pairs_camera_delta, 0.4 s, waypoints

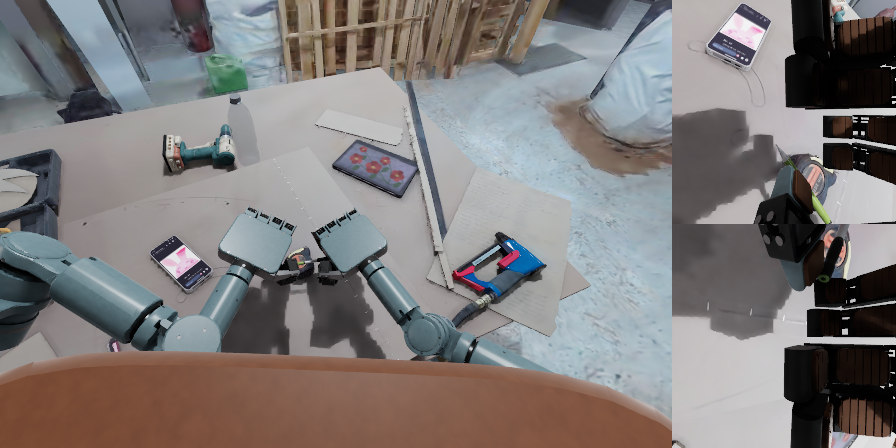R -12 76 723, -1 54 84, 14 83 -54, 5, tips -71 -83 98, -69 -100 104, -43 -100 95, -14 -82 61, 5 -92 53. L -128 68 683, -24 53 81, -6 -84 53, 28, tips -72 80 103, -72 115 108, -50 127 108, -12 82 61, 8 91 53. Base. Camera 687, 3 -61 -79

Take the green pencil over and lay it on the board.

R: position x=+0 y=+0 z=+0 grip=-2 thumb thumb_x=+0 thumb_y=+0 thumb_z=+0 index index_x=+0 index_y=-1 index_z=+0 ring ring_x=+0 ring_y=+0 ring_z=+0 little little_x=+0 little_y=+0 little_z=+0 | L: position x=-27 y=-21 z=-31 rotation rx=+0.1 ry=-0.1 rz=+0.1 grip=+11 thumb thumb_x=+0 thumb_y=-2 thumb_z=+2 index index_x=-3 index_y=+7 index_z=+3 middle middle_x=-3 middle_y=+7 middle_z=+2
